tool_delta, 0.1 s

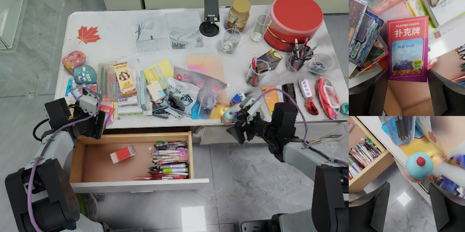R 215 840 322, -68 49 55, 64 3 77, 61. L -288 858 332, 28 73 63, 91 1 -41, 59. Camera 1362, 0 92 39, 100 0 0

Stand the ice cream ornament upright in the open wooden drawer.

R507513523493502501501 L468508465503497493460
